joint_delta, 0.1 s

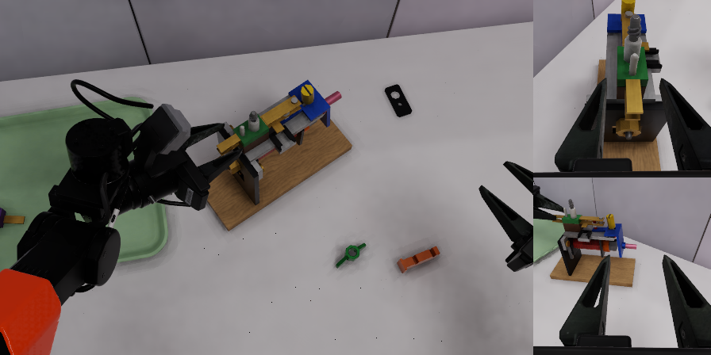R joints -2 65 -30 -32 39 -4, 278 -244 254, 82 57 0, 57 -82 0, 40. L joints -21 109 -67 -23 -39 12, 405 56 173, 44 -86 -26, -89 -46 1, 40. Camera 71 47 912, 36 -5 -93, -14 -99 0

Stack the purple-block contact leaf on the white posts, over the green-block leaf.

R500500500500500500501 L527443513573493542520
